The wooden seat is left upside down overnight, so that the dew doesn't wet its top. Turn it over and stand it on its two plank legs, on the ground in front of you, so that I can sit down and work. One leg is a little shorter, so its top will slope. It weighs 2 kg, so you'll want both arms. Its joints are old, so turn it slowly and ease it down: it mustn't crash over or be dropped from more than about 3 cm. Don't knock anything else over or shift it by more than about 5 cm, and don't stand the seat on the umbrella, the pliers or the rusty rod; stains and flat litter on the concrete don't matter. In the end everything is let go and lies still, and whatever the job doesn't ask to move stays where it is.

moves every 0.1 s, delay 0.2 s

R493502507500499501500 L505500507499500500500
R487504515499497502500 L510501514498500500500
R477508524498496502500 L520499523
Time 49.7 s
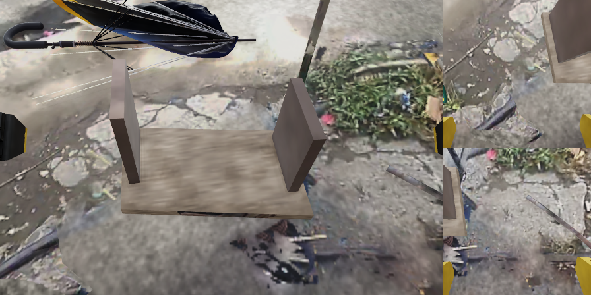C557 R586601316498587549600503500093 L409598319501589546600501496093

R471509530498496503500 L526494528499498500500
R468506532500497503500 L528490528500497501500
R469502532 L529490526501495501500
R469500532503501501500 L528493523501493502500
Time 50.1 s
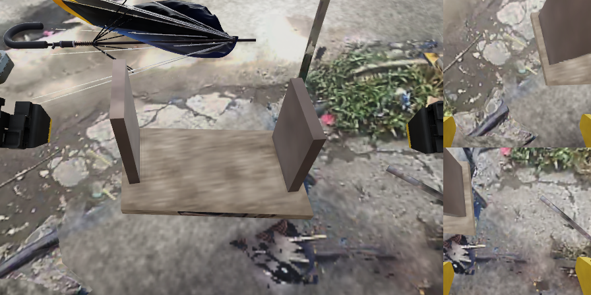C557 R578606322491590543600506507093 L417600326504590542600500491093

R469500532503501501500 L528494521501492502500
R469501532503502501500 L527496522501491503500
R468502532503503501500 L526497523501491503500
R467502531504503501500 L525500523500490504500
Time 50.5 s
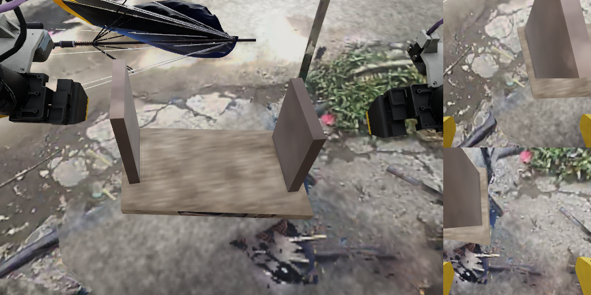C557 R567609331487590541599509511093 L429599334503590543600501491093

R466502531505503501500 L523503523500490504500
R466502530506503501500 L522507522500490505500
R466502531506503501500 L520509521500490506500
R468502530506503501500 L515510522500490506500
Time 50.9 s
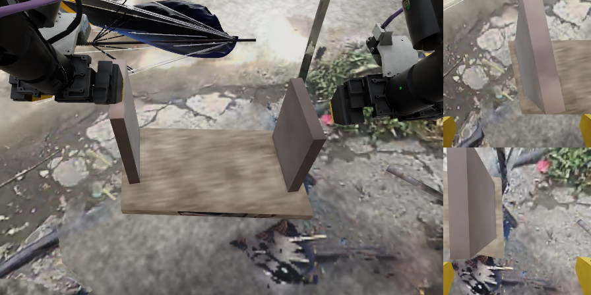C557 R555612339486590541599510512093 L440600344499590544600503495093

R473502527506503501500 L509510521501490505500
R478502523506503501500 L503510517501490505500
R482500520506503501500 L502507514501491505500
R484498518506502501500 L503502513502493504500
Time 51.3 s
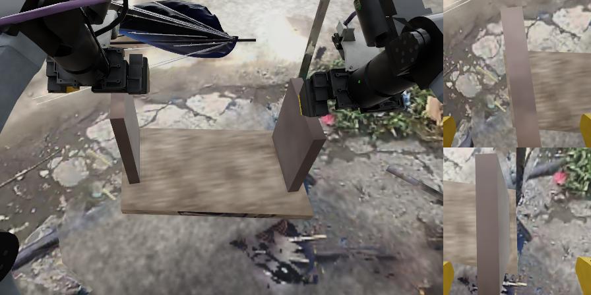C557 R545615346484589543599511513093 L446605351493590544600507501093

R488497516505502501500 L502501510502495503500
R490497514505502501500 L499502507501495503500
R492497512504502500500 L497501507501496503500
R492498511504501500500 L497501508502496503500
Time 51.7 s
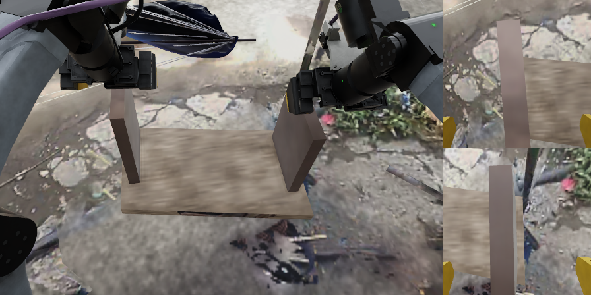C557 R541617349483588545598512513093 L448606356490589545599509506093

R492501511503501500500 L497502509502496502500
R493501511503501500500 L496502510502496502500
R493501510503501500500 L497502511502496502500
R494500508 L497500510503496502500
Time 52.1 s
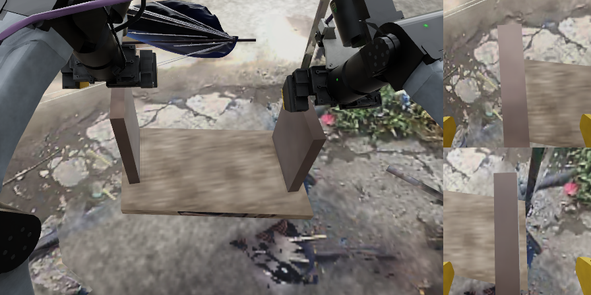C557 R540618351483587546598512513093 L448607357488589545599510507093

R495500506 L497497508503496501500
R497500505 L497495506503497501500
R497501505 L497495506503497501500
R497501504 L497497505503497501500
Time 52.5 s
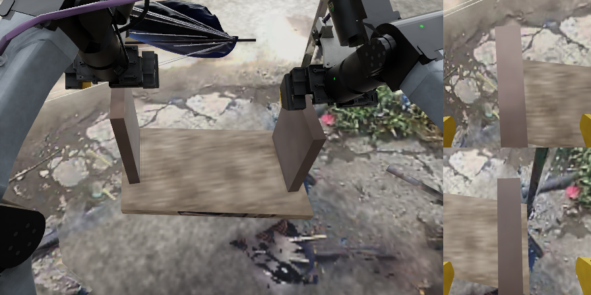C557 R539618352482586547598513514093 L448608358488589544599510507093

R498501504 L497499504502497501500
R498501504 L498500503
R499501503 L499501502
R500499502
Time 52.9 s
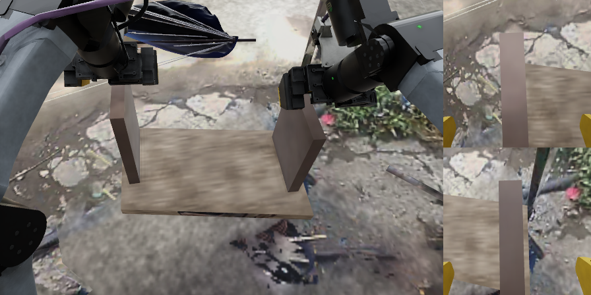C557 R538618352483586548598512513093 L448607359486588546599510509093

R500498501
R500498501
R500498501
R500498501
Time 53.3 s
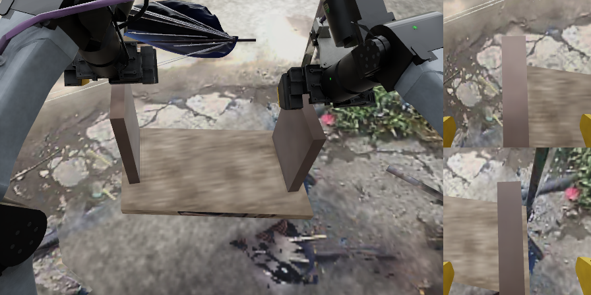C557 R538618353484586548599512513093 L447607359486587547599511511093

R500498500
R499498500
R499498500
hold
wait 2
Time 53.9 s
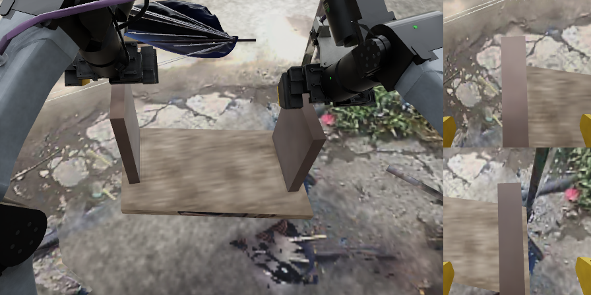C557 R538618353484586548599512513093 L447608360486587547599511511093

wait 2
R497505506497500499500 L498504506498500500500
R494510513495500499500 L495510512495500499500
R493522516493500498500 L494521517494500499500
R496532509491500498500 L491530514492500499500
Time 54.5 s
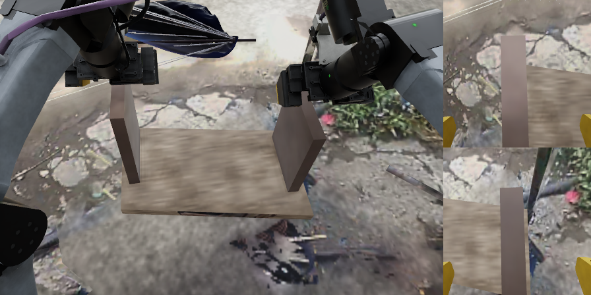C557 R537617355483585549598512513093 L448608360486587547599511511093

R499529501491500498500 L493527506492502499500
R500523500493500499500 L498523507494503499500
R499520500495499499500 L501522509496503498500
R499520501496499500500 L501523510496503498500
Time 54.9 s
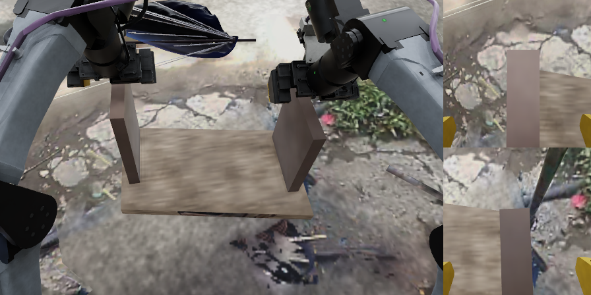C557 R535624361485588545599511512093 L444614364484589542598511514093

R499520502496499500500 L501523509496503498500
R499520502496499500500 L501518509497503498500
R500519500496499500500 L502514507498503498500
R500519500496499500500 L501514506497503499500
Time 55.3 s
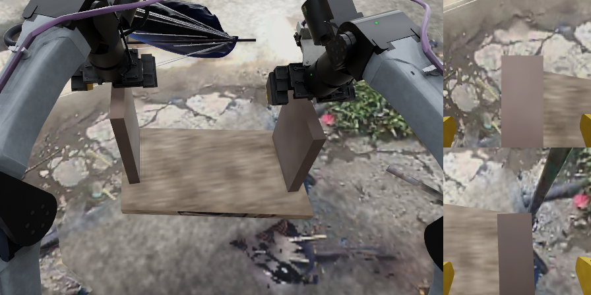C557 R535627362485588544599511512093 L444619366484590540598511513093

R500518499496499500500 L501515506497503499500
R500519500496499500500 L500515506497503499500
R500521500495499500500 L500516506497503499500
R500520498495499500500 L500514505497503499500
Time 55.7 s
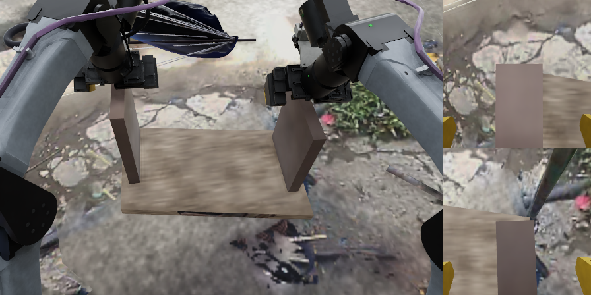C557 R534629363485589544599511512093 L444621368484590540599511513093

R501517497496500500500 L501512504497503498500
R501514496496499500500 L501510503497503498500
R501512496496499500500 L501510502497503499500
R501511496496499500500 L501510502497503499500
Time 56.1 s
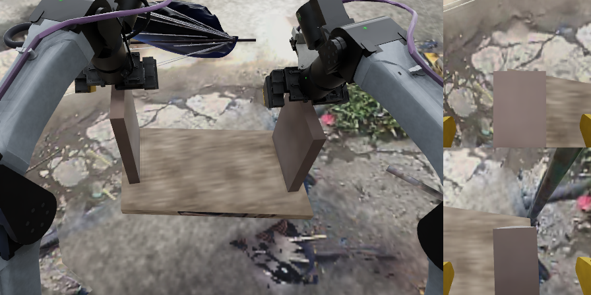C557 R534631364485589543599511512093 L444622368484590541599511513093

R501511496496499500500 L501509501497503499500
R501510496496499500500 L501508501497502499500
R501509496497500500500 L501506501
R501506497 L501503500
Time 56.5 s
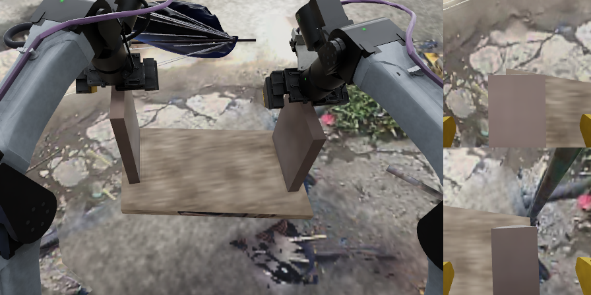C557 R534632364486589542599510512093 L444623369486591540599511512093

R501502498
L500496499
R500498500 L500496499
R499497500 L499495499
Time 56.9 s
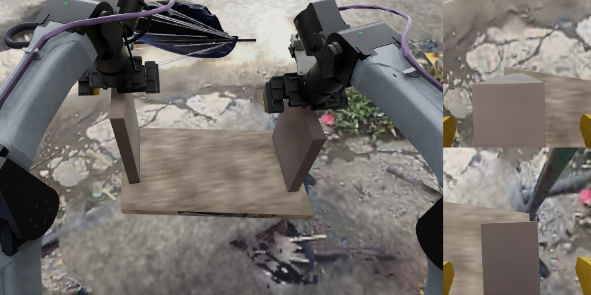C557 R534635363486590540599510512093 L444626369486592538599511510093

R499498500 L499496499
R500498500 L500496499
R500498500 L499496499
R500498500 L500496499
R500498500 L499496499
R500498500 L499496499
R500498500 L499497499
R500498500 L499498499
R500498500 L499499498
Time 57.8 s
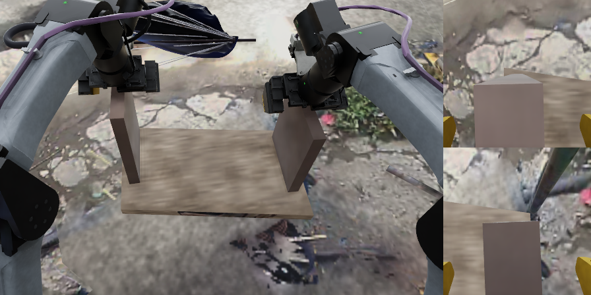C557 R534635363486590540599510512093 L444625369487591538599510510093

R500498500 L499500498
R500498500 L499501498
R500498500
R501498500
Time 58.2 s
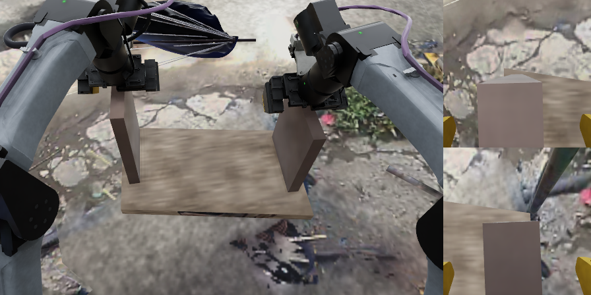C557 R534635363486590540599510512093 L444625369487591538599510510093

hold
R500498500500500500460 L500500499500500500460
R500498500500500500460 L500500499500500500460
R500498500500500500460 L499500500500500500460
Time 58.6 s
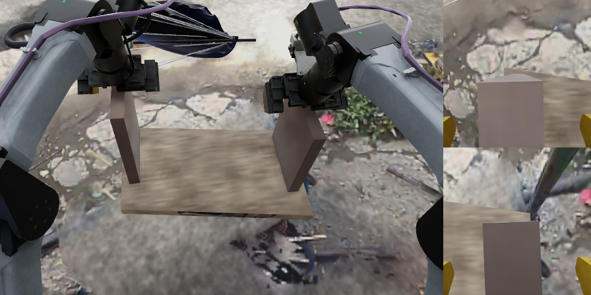C557 R534635363486590540599510512084 L444625369487591538599510510084

R500498500500500500460 L500500499500500500460
R500498500500500500460 L500500499500500500460
R500498500500500500476 L500500500500500500475
R500498500500500500477 L501500500500501500477
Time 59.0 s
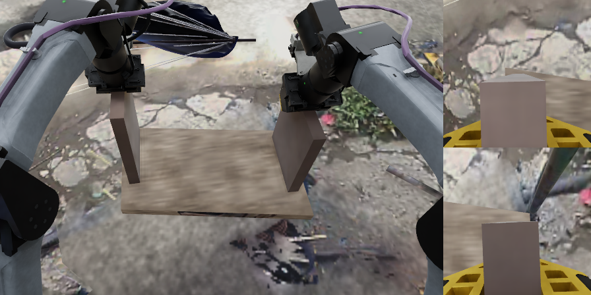C557 R534635363486590540599510512024 L444625369486591538599510511025

R500498500500500500477 L501500500500501500477
R500498500500500500477 L501500500500501500477
R500497499502500500490 L501498497501501500490
R500494497503500500490 L500496495502501500490
R501491493505500500490 L501491491505501501490
R501487489508500501490 L501486487506501501490
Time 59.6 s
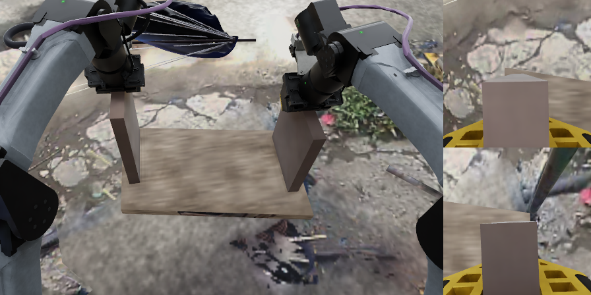C557 R534635363486591540599511512024 L444625369487591539599510511024

R502483485510500502490 L503477483508501502490
R503479483512500503490 L505471480509501503490
R505477482513500503490 L507465478509500504490
R506473482514499505490 L506459476510499505490
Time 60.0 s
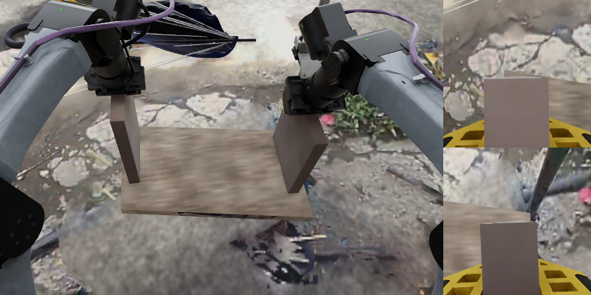C557 R535634360484589543599512512024 L445623367486588545599510511024

R508472482514500506490 L508452475512499506490
R508468485516499506490 L508445474515499507490
R507462486520500506490 L508439476518500507490
R506456488524501506490 L507432481523502507490
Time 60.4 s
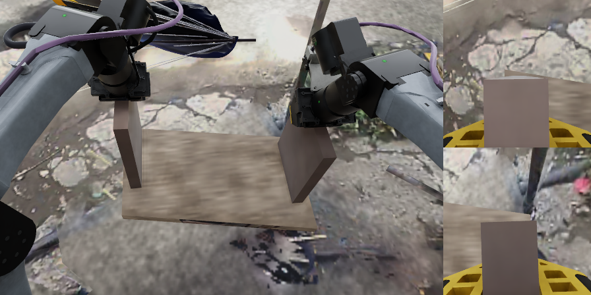C557 R538633353483587546599513510024 L448621362485588545599512509024

R505451491527504504490 L506431489526504505490
R504450493529506502490 L506434496528506503490
R504450497530509501490 L506436507530509502490
R504449499532511500490 L508436515531511501490
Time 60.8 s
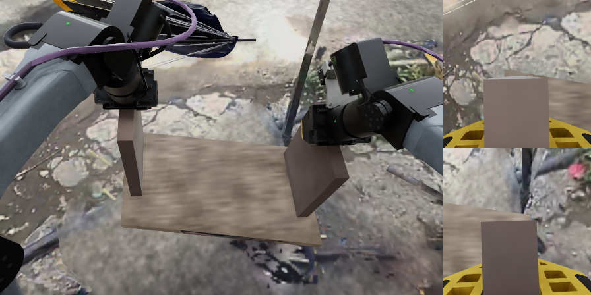C557 R542632344482584551598516508024 L452616354484585549599515507024

R505452499531512499490 L509438519531513500490
R505454499530513499490 L510439521530513500490
R503456499530513499490 L510440521530514500490
R503458499530514498490 L510440522530514499490
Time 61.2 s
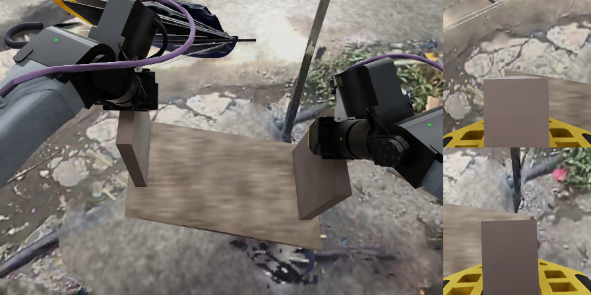C557 R544627338490578562599513501024 L455612354491580560599512500024

R501459498530514498490 L510441522531514499490
R500461498530514498490 L510441522531514498490
R499462496530514497490 L509440519533514498490
R498464494531514497490 L509439516534514498490
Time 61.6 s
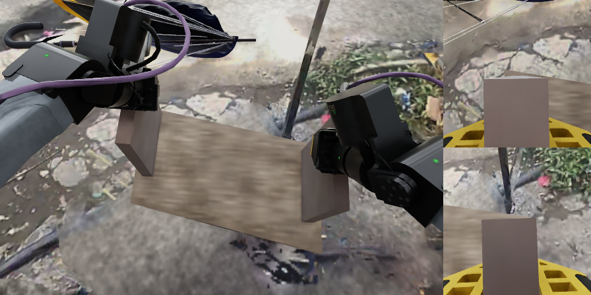C557 R544624332500571571599508492024 L457611356501574567599507490024

R494467493530512496490 L502443511535512496490
R490469493529511495490 L498449509535511495490
R487472498526509493490 L494459511533510493490
R486477503523508493490 L492466514529509493490
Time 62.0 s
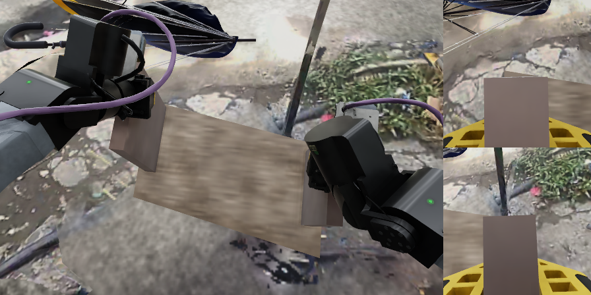C557 R542620326509560580599504486024 L456610354509566574599503484024

R490483507519508495490 L496470517525508495490
R492489509516508496490 L498477521522508496490
R500500500500500500490 L500500500500500500490
R500500500 L500500500500500500490
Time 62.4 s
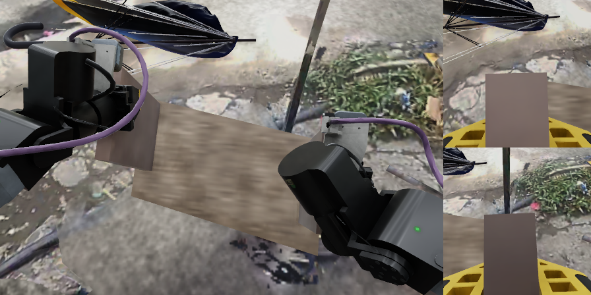C557 R538615323512549586599499486024 L452608350514557581599499484024

R500503501 L501500503
R499503501 L502500503
R499498501 L502495503
R499492501 L502489503
R498480501 L501476503
R497467502 L499463502
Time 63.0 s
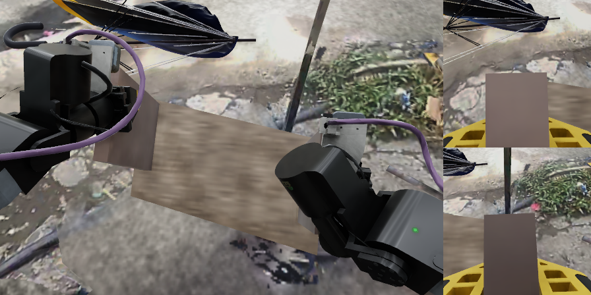C557 R538615322512549586599499486024 L451608350514557581599498484024

R491457504 L492452502
R487446508508500499490 L487439506507500499490
R481440516514500498490 L482428513514500499490
R488444516518501498490 L490429517518502499490
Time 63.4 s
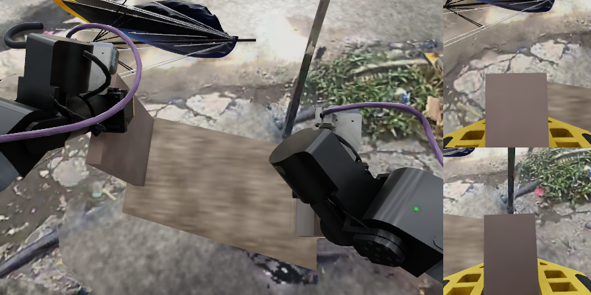C557 R535615321509561578599499489024 L448610347510568572599499487024

R485447519519502498490 L487430519519502499490
R481453522518501498490 L482438523519501499490
R474456528518500498490 L475441526519501499490
R471460533518500499490 L473443529520501499490
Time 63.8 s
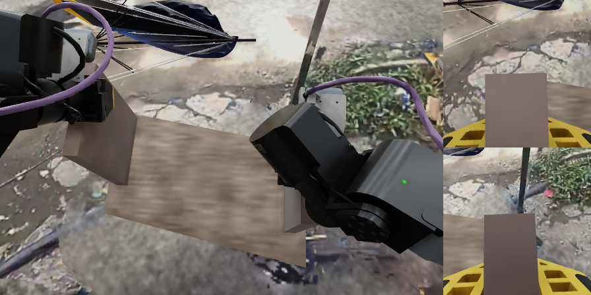C557 R528610323507563577600500491024 L441605347508570571599499490024

R472462536519500499490 L474443532520500500490
R475461541519500500490 L477441537521500500490
R479459545520499500490 L480439540522500500490
R482457549521499499490 L484439544523500500490
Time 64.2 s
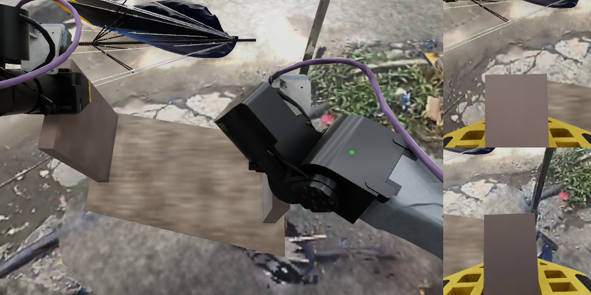C557 R518611329504565576600501494024 L430605351505573568600500493024

R490456539521500499490 L492438536524501499490
R491455540521500499490 L493437538524501500490
R492454544521500499490 L493436541524501500490
R494453539521501499490 L497434539525501500490
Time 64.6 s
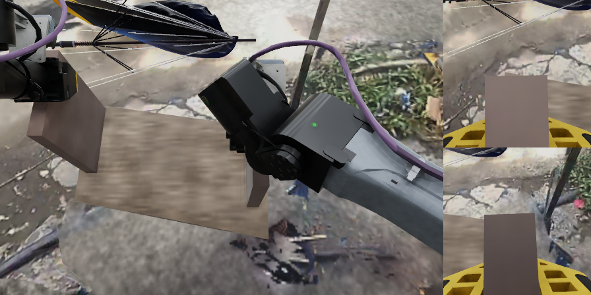C557 R512613338501566575600502498024 L423607357502574567600501496024

R497453531522501499490 L500434532525502500490
R497453533521501500490 L499434533525502501490
R498452529521501500490 L499433531525502501490
R498452527521501500490 L501433529525502501490
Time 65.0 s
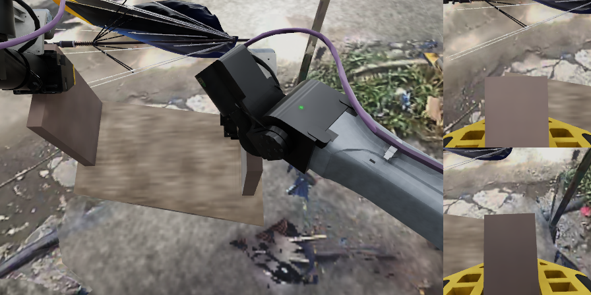C557 R509613345499566576600502499024 L420607362501574567600501498024

R497455533521501500490 L500435534525502501490
R498453531521501500490 L501434532525502501490
R498453528521501500490 L501434530525502501490
R497454535521501501490 L500434535526502502490
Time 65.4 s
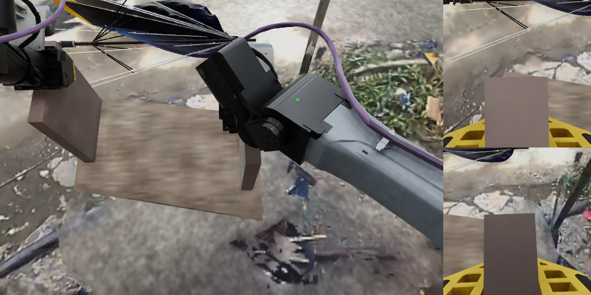C557 R509614349499566575600502500024 L419608365500575566600501499024

R498452531521501501490 L501432532526502502490
R498451529521501500490 L501431531526502502490
R499450522521501501490 L503430526526502502490
R501448520522502500490 L503429523527502501490
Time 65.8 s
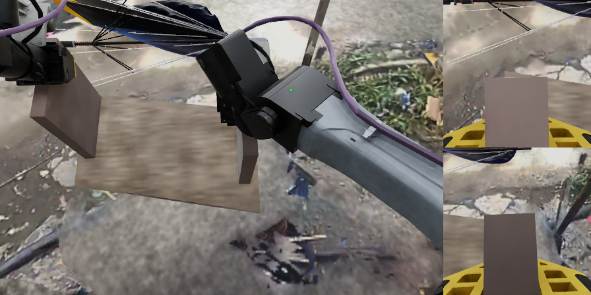C557 R508616353498566575600502501024 L418609368500575566600501500024

R501448519522502500490 L503428522527503501490
R501448519522502500490 L503428522527503501490
R501449519521502500490 L503430522526502501490
R501464523520502500490 L502446525525502502490
